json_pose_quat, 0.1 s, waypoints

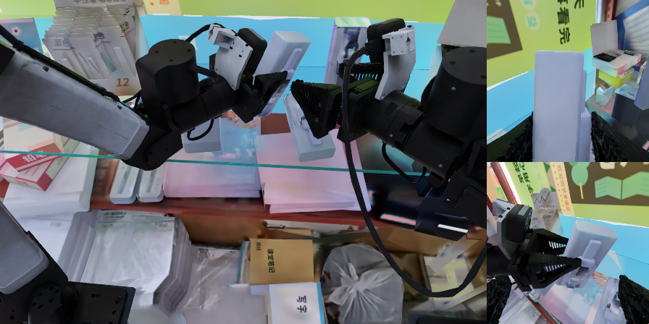R 281 -60 217, 71 69 -14, 66 -72 -22, 93. L 362 13 164, 69 -72 -10, -73 -68 -9, 45. Camera -81 -4 539, 56 10 -82, 10 -99 -5
{"right": {"position": [0.281, -0.060, 0.217], "rotation": [0.315, -0.727, -0.205, -0.575], "gripper": 0.093}, "left": {"position": [0.362, 0.013, 0.164], "rotation": [0.236, 0.670, -0.321, 0.627], "gripper": 0.045}}

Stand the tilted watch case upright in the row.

{"right": {"position": [0.288, -0.054, 0.211], "rotation": [0.313, -0.730, -0.198, -0.574], "gripper": 0.094}, "left": {"position": [0.352, 0.013, 0.183], "rotation": [0.259, 0.596, -0.346, 0.677], "gripper": 0.026}}
